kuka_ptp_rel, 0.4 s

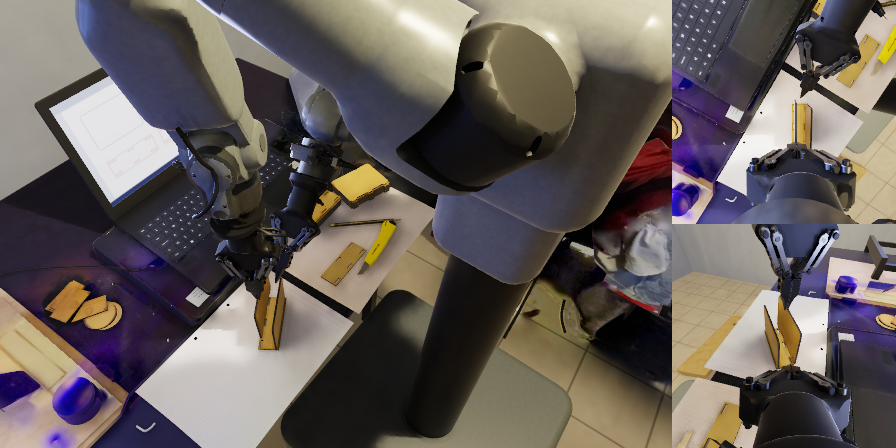R joints 20 75 -104 93 64 5 -11, 288 187 34, -18 73 -66, 96 26 2, 0. L joints 115 69 -34 -125 -110 21 -6, 255 258 97, -7 4 -100, -81 -58 3, 2. Camera -107 516 763, 41 -51 -75, -78 -62 0

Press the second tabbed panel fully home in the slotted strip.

R: PTP_REL {A1 -1.90, A2 0.24, A3 0.66, A4 -1.43, A5 0.16, A6 0.66, A7 -0.52}
L: PTP_REL {A1 0.92, A2 0.17, A3 -0.02, A4 -0.89, A5 -0.24, A6 -0.89, A7 -2.46}
L: GRIP(0.0)
